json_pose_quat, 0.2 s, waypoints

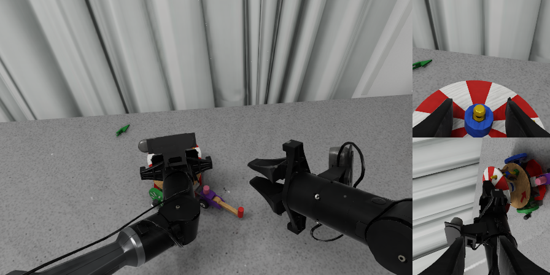R 264 -143 258, 73 53 -43, -44 -11 -89, 27. L 423 -1 141, 93 7 -35, 8 -100 2, 42. Camera 2 -30 654, 66 -7 -75, -10 -99 0
{"right": {"position": [0.264, -0.143, 0.258], "rotation": [0.496, -0.717, 0.448, -0.199], "gripper": 0.027}, "left": {"position": [0.423, -0.001, 0.141], "rotation": [0.017, -0.820, -0.038, -0.571], "gripper": 0.042}}

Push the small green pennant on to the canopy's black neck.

{"right": {"rotation": [0.497, -0.716, 0.447, -0.200]}, "left": {"position": [0.423, 0.000, 0.144], "rotation": [0.020, -0.819, -0.038, -0.572]}}
